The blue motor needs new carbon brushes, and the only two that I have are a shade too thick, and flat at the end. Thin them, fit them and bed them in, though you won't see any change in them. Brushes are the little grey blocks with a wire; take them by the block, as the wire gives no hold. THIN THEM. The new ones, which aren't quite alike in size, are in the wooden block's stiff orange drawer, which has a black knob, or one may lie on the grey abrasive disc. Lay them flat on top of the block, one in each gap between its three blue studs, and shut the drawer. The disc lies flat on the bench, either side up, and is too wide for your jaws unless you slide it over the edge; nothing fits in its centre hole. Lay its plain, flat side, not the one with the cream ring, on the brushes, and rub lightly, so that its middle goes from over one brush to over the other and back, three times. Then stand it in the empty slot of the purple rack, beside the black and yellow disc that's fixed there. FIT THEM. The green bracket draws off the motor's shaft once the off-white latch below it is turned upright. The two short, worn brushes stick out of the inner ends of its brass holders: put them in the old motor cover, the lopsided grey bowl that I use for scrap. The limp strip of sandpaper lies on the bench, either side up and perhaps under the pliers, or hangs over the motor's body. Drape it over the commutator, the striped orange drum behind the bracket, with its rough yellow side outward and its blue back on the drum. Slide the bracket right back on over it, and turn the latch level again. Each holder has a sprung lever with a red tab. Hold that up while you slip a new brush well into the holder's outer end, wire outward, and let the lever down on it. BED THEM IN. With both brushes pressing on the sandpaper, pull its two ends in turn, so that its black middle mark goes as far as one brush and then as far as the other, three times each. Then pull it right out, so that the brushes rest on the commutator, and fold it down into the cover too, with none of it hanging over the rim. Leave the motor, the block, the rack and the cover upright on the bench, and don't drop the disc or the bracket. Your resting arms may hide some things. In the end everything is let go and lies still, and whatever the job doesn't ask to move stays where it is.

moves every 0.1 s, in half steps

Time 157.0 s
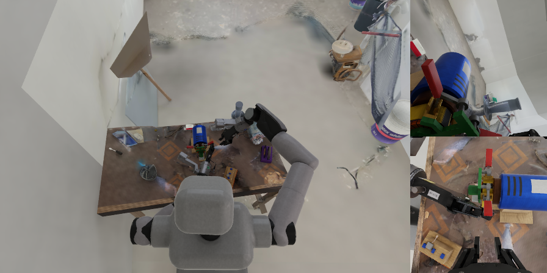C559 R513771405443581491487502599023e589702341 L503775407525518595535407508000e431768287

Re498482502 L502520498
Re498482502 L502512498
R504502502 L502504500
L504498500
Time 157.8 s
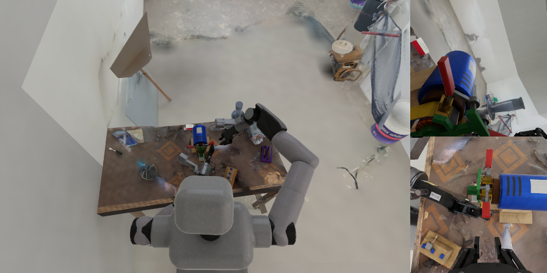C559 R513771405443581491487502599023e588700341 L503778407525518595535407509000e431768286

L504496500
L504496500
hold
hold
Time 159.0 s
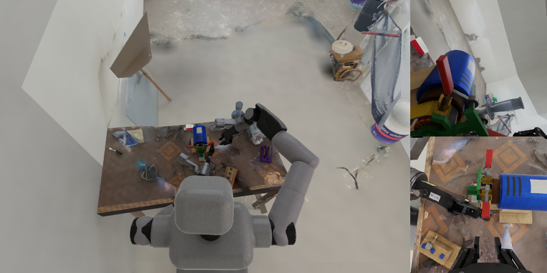C559 R513771405443581491487502599023e588700341 L503777407525518595535407509000e431768286

hold
hold
hold
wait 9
L493496474
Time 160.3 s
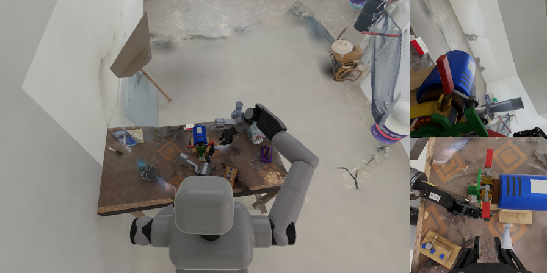C559 R513771405443581491487502599023e588700341 L503777406525518595534406508000e430768285

L488492447
L499504438516522511508
L511514442533544522508
L508532452539550530512
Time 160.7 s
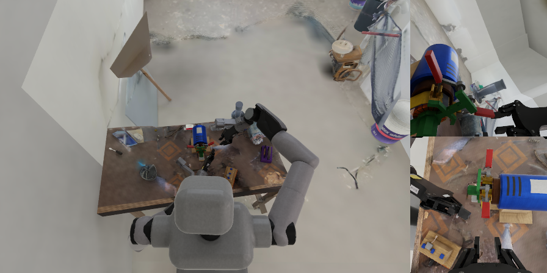C559 R513771405443581491487502599023e588700341 L505776394543504590541410484006e419765280

L512536459541552532509e432470505
L514534463540554534512e447474520
L510534466541552532508
L509530470543552530512
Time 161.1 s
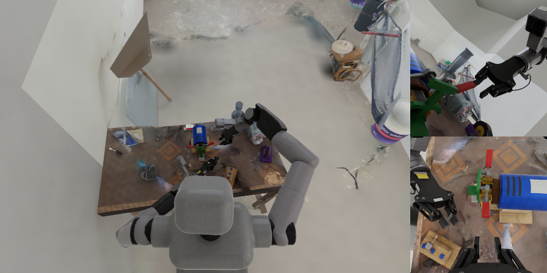C559 R513771405443581491487502599023e588700341 L510781384576491564543433440020e408760285

L511532468543554532508
L511530470543552532505
L511528472543552530500
L513526473543554530500
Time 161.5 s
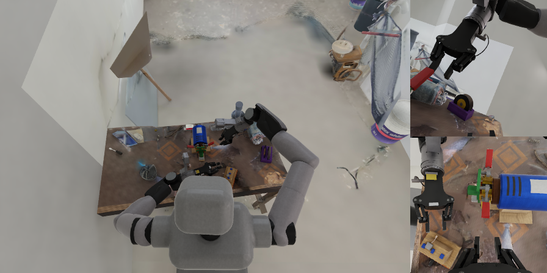C559 R513771405443581491487502599023e588700341 L513787376595494530526461412027e406756297

L513524475543552530500e521488567
L517522475543552528500e529488565
L519520475543552526500
L527532485529534517500
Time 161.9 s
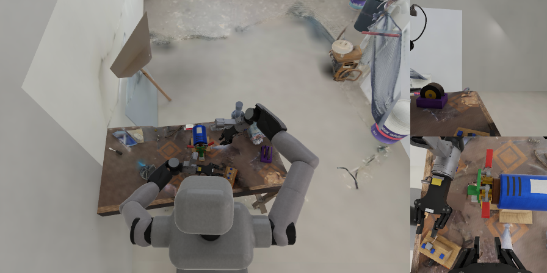C559 R513771405443581491487502599023e588700341 L517793368598513489489496401027e412753311

L534544496514514509500
L522536493504506504500
L508510498
L500500504
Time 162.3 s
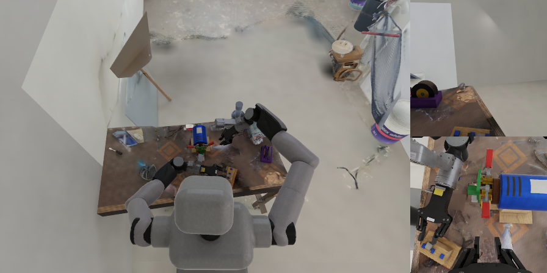C559 R513771405443581491487502599023e588700341 L520798367597517485485500401027e417753315

hold
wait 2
L508510502
L520520501
L520520499
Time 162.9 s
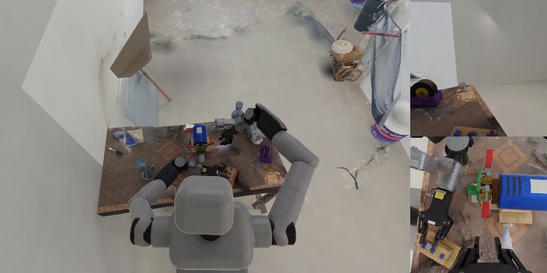C559 R513771405443581491487502599023e588700341 L523801367597516485485500401027e419754316

L514514499
L506506502500498500495
L502502502500500500495
L500502500500500502494
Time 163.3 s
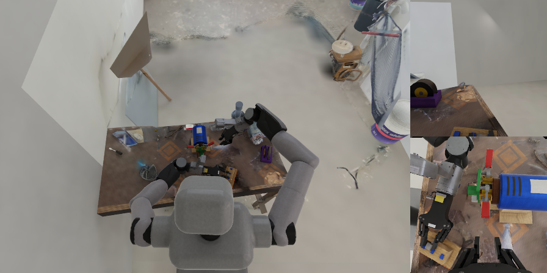C559 R513771405443581491487502599023e588700341 L524802367597516485485500401023e421755316

L500502500500500502494
L500502500500500500494
L498502500498500500494
L498502500498500500494
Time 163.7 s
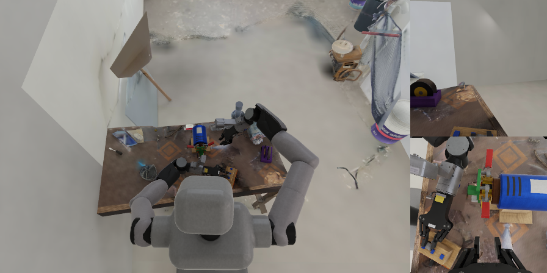C559 R513771405443581491487502599023e588700341 L524802367597516485484499401017e421755316

L500502500500500500494
L500502500500498500495
L500502500500498500507
hold
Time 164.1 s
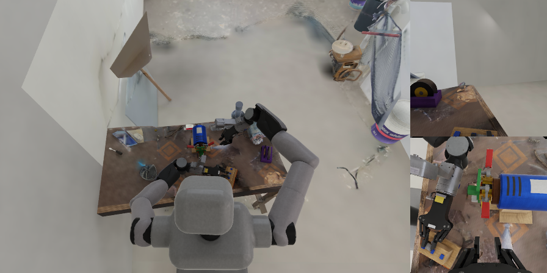C559 R513771405443581491487502599023e590701340 L524802367598516485485500401017e421755316

hold
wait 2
R479488473501526520495 L496480502
R458478448502550542495 L494460502500500502500
R459480426496556550494 L460448508503492518500
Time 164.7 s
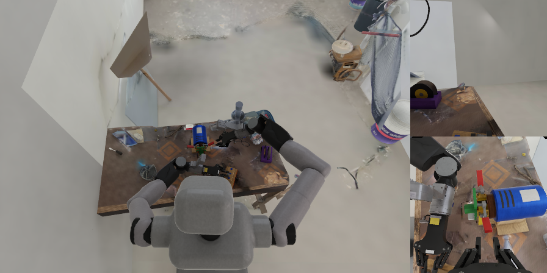C559 R507768400427568509512500599018e601705332 L523798367597520486487498401017e416753315

R459486428494556550500 L425448515507486532500
R455492434492552552494 L403448514508484536500
R453498438488550553494 L401452515506484538500
R452506452484550553495 L399454519506484538500
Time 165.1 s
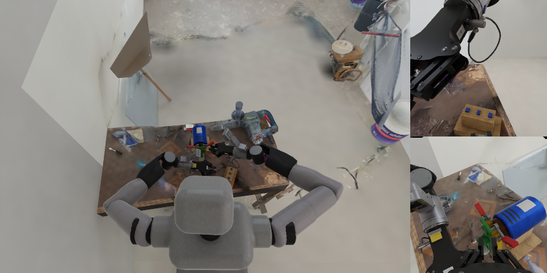C559 R497764391416538540548517586010e612717316 L503789371589546499499499400017e396741309

R448512456481546555500e494580462 L399452525506484538500e439446471
R445520469475546555495e473594475 L400456531504486536500e455452478
R439526475469544555495 L404454536505486532500
R437532487467544555500 L404460544503488532500
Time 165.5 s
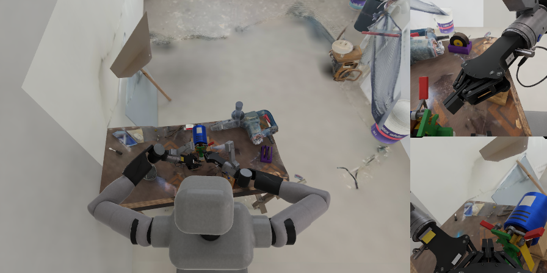C559 R486766388425513565561551560000e605734312 L482782377573568508510502400017e386731306

R436534497467544555500 L408460550503492530500
R437544511462544550500 L411462562501494524500
R435548521458544548500 L413468570499494520500
R437546531458544546500 L418474578497496518500
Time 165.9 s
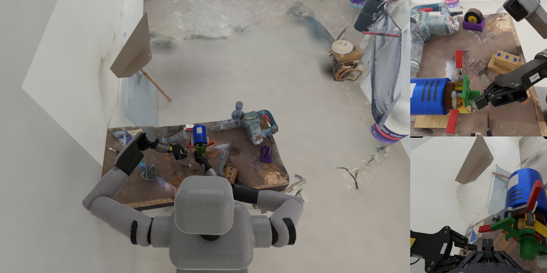C559 R475775392447511584551584521000e586753311 L464776389559580510513503401017e385723310

R434548533456544546500e357578471 L426474583495500514500
R459526520475526527500e411546474 L459482554498500506500
R482508501492506510500 L489490522
R504504502 L504498500
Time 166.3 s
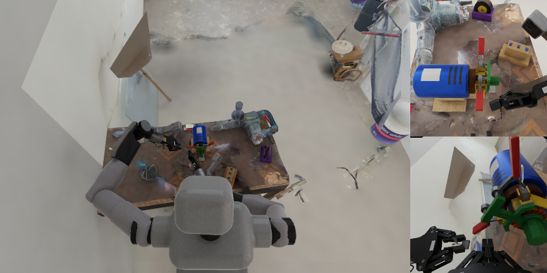C559 R468779395458516589538592501000e570762308 L456774398556583509513502401017e387721316

L504498498
L504498498
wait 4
R493502518498502498500
R488504534498504498500
R484492537498504500500
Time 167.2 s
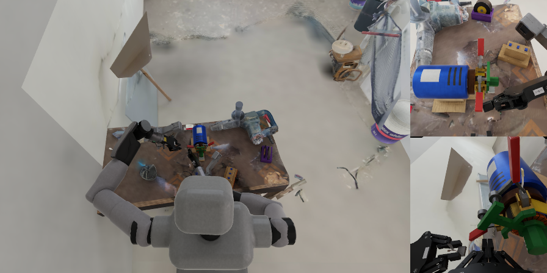C559 R467780399460518590539592499000e568762310 L456773398556583509513502401017e387721317

R484488533498504500500 Le494480502
R491470520 Le492476504
R496458506 L492502504
R498448502 L494500504
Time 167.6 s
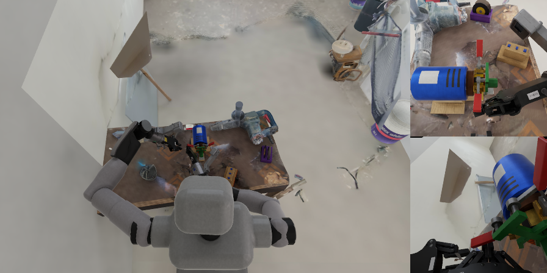C559 R466777402461520590539592496000e565761312 L457773397556582508512502401017e387718317

R500446504 L496500502
R508448504e506498502 L496500502
R514448505e510498500 L496500504e494480502
R522458505 L496500504e494478502
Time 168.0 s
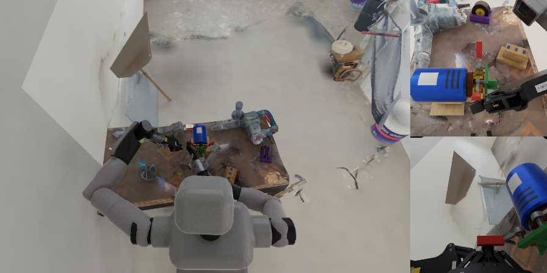C559 R467768403461519590539592497000e567760314 L458773397557582508512501401017e386717317

R526460505 L490500504
R532462505 L516498507504500502500
R536466506 L542498510504502500500
R524480505 L562496509504504500500
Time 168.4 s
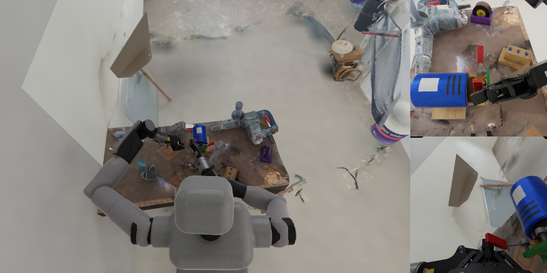C559 R473761403461519590539592498000e572758314 L462773398556582509511503401017e388716320

R510492504 L560496511504504500500
L556502507504504500500
L550508506
L538518504
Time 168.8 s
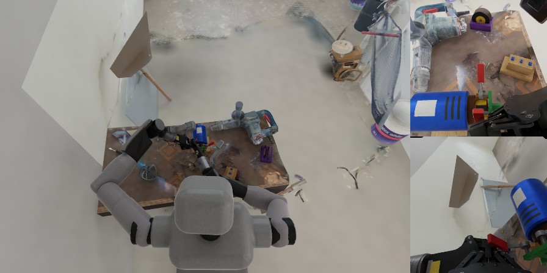C559 R473760403461519590539592498000e573758314 L473773400556582510509506401017e392718324

L530526503
L514520501e506498506
L502508500e498492502
L496500504
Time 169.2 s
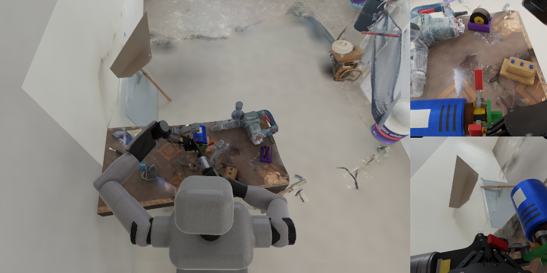C559 R473760404461519590539592498000e573758314 L477777399556582509509505401017e394718326

L494500504
L496500504
L496500504
L496500504
L496502504
L496502504
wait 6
L500502502502502502500
L500506504502502504500
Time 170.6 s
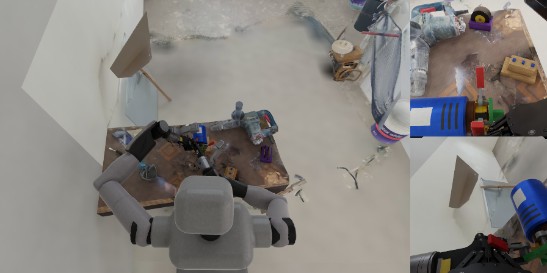C559 R473760404461519590539592498000e573758314 L476777400555583510509506401017e394718326

L506508502
L512508499
L512510499
L512512499
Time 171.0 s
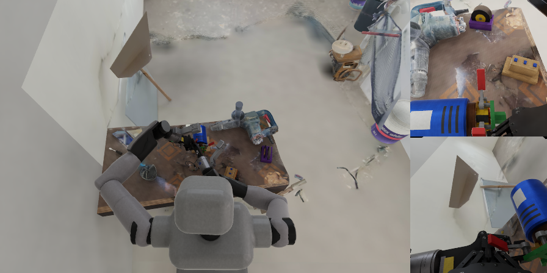C559 R473760404461519590539592498000e573758314 L477778401555583511509507401017e395718327

L512514499
L510514498
L506510498
L504508500
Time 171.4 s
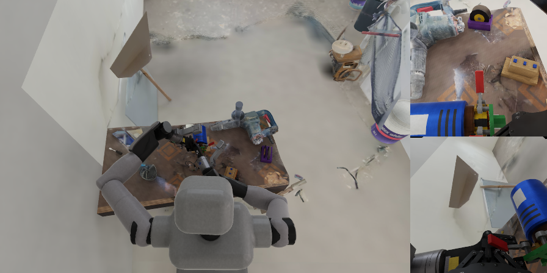C559 R473760404461519590539592498000e573758314 L479779400555583510508506401016e396719328

L502504502
L502504502
L502504500
L502504500
L502504502
L502504502
L502504502
L502504502
L502504502
L502504502
L502504500
L502506500490504502500
L504506500480508503500
L502504502486506503514
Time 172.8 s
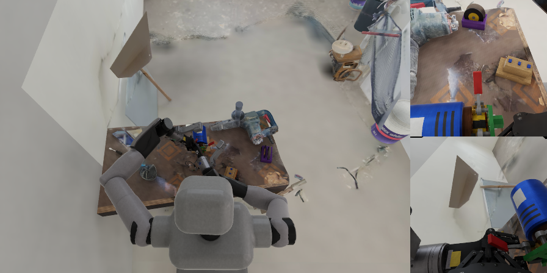C559 R473760404461519590539592498000e573758314 L479780400554584501505498400018e399718331

L500502504496500502506
hold
hold
hold
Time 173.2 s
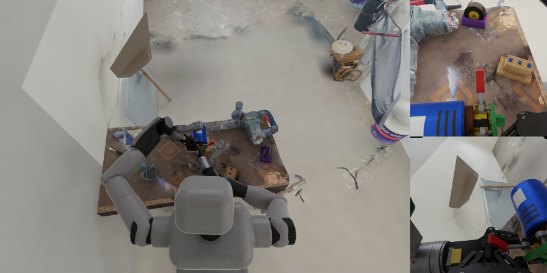C559 R473760404461519590539592498000e573758314 L479780401554584501505497400022e400718332

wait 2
L488484497
L472470499
L460460502
L458460502
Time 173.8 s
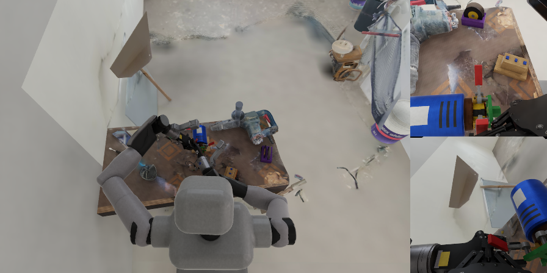C559 R473760404461519590539592498000e573758314 L474775400554584500505496400022e396715330

L446472502e471466483
L432486501e467468478
R486510499500502502500 L418496500
R474520499500502506500 L418498498
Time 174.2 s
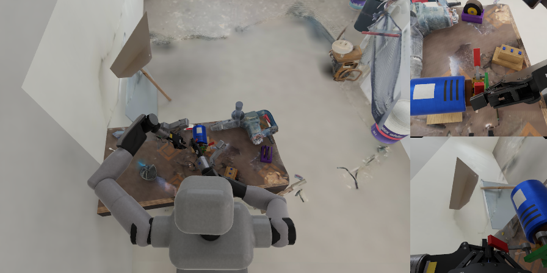C559 R472761404462518591538593498000e571758314 L461773399554584500504497400022e391711326

R466532494 L450498502
R470538495 L482500503
R478538495
R484536495 Le498478502
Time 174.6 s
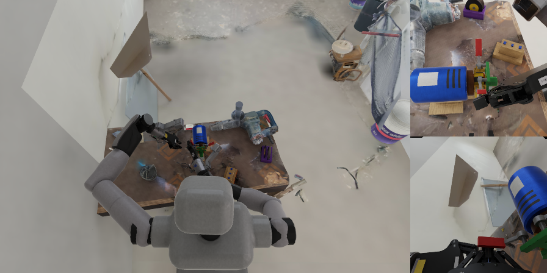C559 R467767404462517591537593498000e566760313 L457773399554584500505497400022e390710324

R490534496 Le496474502
R492532498 L492498502
R496528498 L494498502
R498526496
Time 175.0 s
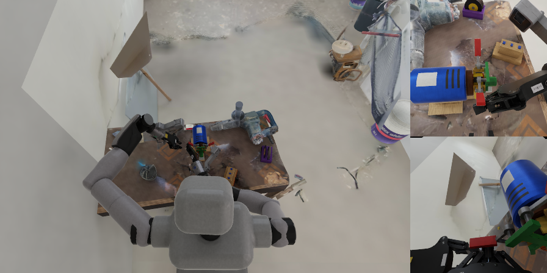C559 R466773403462518591537593498000e565761311 L457773399554584500505497400022e389707325

R498524496
R498524498 Le498482502
R498522498e491510484 Le498480502
R498524498e491510484 L494498502
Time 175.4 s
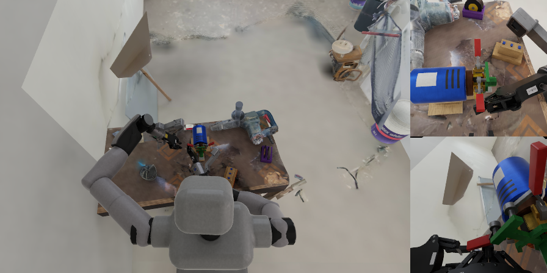C559 R467777403462518591537593497000e564762309 L457773399554584500505497400022e389705325

R498514498
R498506498
R496500498
R496500498
R496500498
R496500498
R496500498
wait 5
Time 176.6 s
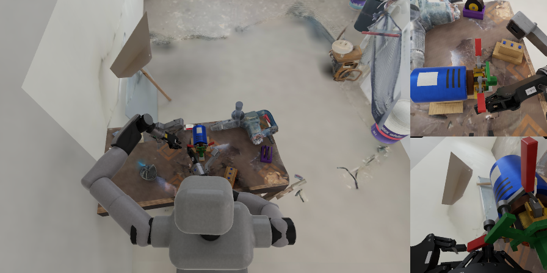C559 R466778403462518591537593497000e565763308 L457773399554584500505497400022e389705325

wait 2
R511496474
R520490451
R529492441513484481508
R533494441526470461508
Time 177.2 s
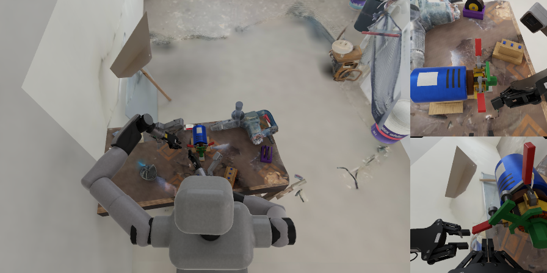C559 R469776395458516589541591503001e571763306 L457773399554584500505497400022e389705325

R542500452532464451511
R538498458536460450507e600450503 Le500484504
R540500468534456450510e594442504 Le502480504
R541506472530456449507
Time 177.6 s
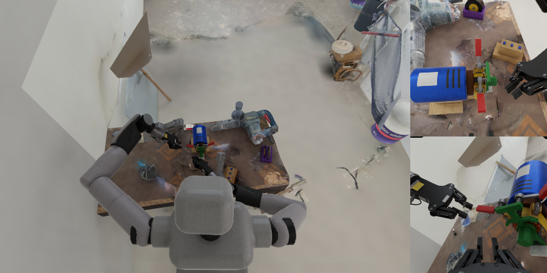C559 R476777384435515575565563543015e593751307 L456772399554584500505497400022e389702325

R545504484530456447510
R544506492528454447507
R546506506524452449514
R547510516522452451511
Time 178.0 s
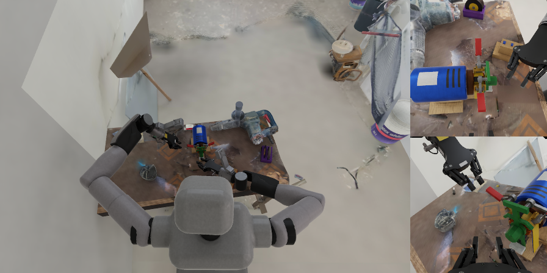C559 R484781381420531551559528576030e605736312 L456773399554584500505497400022e389703325

R550514534520450453506 L498540506509496480509
R552522544518446453500 L494578510516490463509e481550469
R553524567516444459500e475464559 L496606494506488458509e495568478
R551528576512440463500e448474576 L519602489502494456505
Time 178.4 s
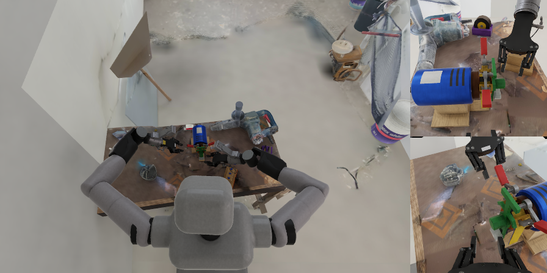C559 R494788387418554518525505597033e603726322 L459785401574566510510505401032e388712322

R544532592509442468500 L545588484496500462500
R540536598509442474500 L559576483491504468500
R503544568505464482500 L562554491495504480500
R470548539502484490500 L554546498496500494500
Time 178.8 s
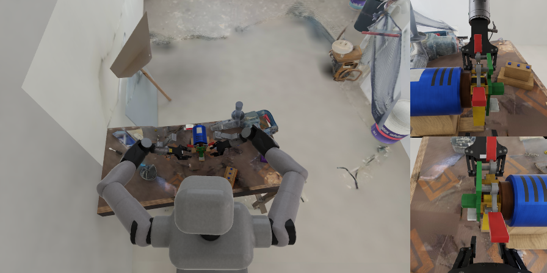C559 R498796402425566494492500600033e585724338 L470798399586551507509500400034e396724325

R472530507502492496500 L532522501
R490512502 L512508499
R502502502
hold
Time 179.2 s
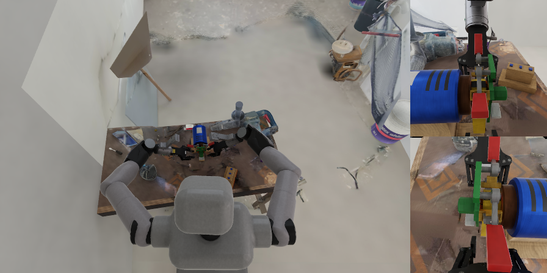C559 R495798402426566493490499599033e579725340 L473800399586550507509500400034e398726327

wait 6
R494508500 L508506502
R486516499 L518512503
R478520499 L526512503
R476522497 L526512503500502502500
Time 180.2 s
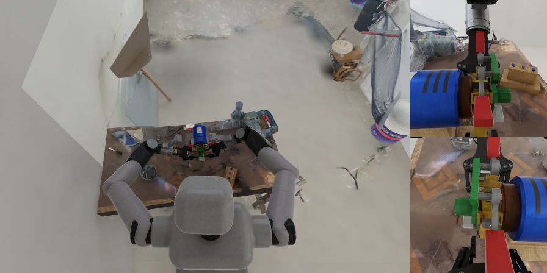C559 R494801402426567493490499600033e577726340 L476802400586550508509500400034e400727327

R478520499 L524514503
R480520497 L524514503
R486512499500500502490 L514508501500500500490
R494506498500500502490 L506504498500500500490
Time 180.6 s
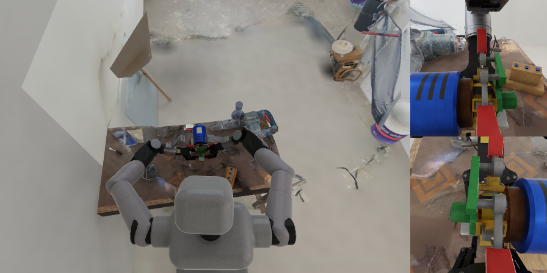C559 R490804402426566493490499599028e574728341 L480804401586551508509500400028e403728329

R498502500500500500481 L502502498500502500481
R498500500500500500483 L502500498500502500483
R498500500500500500486 L502500498500500500485
R500500500500500500491 L502500498500500500490
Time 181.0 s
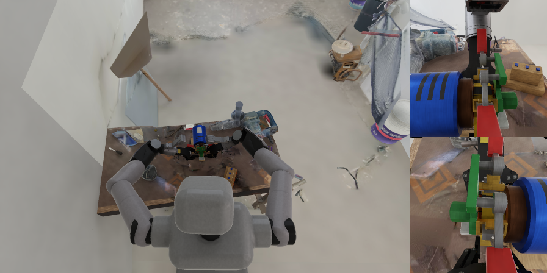C559 R490804402426566493490499600021e573728341 L480804401586551507509500400021e403728329

R498500500500500500491 L502500496500500500490
R498500500500500500491 L500502498500500500490
hold
hold
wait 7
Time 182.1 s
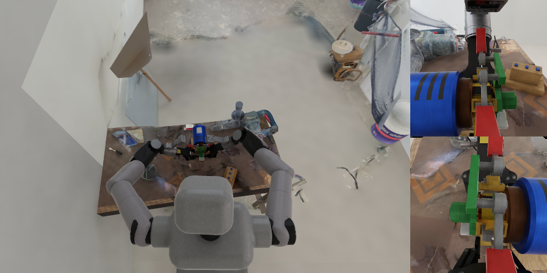C559 R490804402426566493490499600021e574728341 L480804401586551508509500400021e403729329

R506486500 L492510498
R510474500 L484520497
R516456505 L472534499
R518446505 L466542498
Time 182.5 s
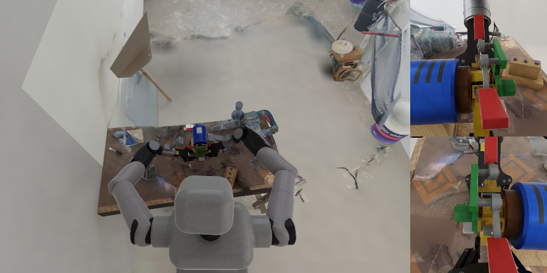C559 R491801402426567493490499600021e576726341 L477807400586551507508501400021e404730329

R514452503 L472536499
R510466502 L482524499
R506484500 L492512500
R504494500 L494506500
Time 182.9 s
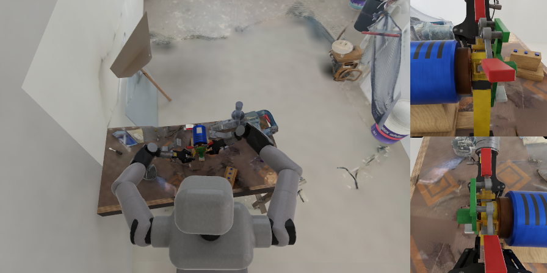C559 R493793402426566493490499599021e580723340 L473812400586551508508500400021e407733329

R504498500 L496502500
R504500500
R504500500
hold
hold
R504500502
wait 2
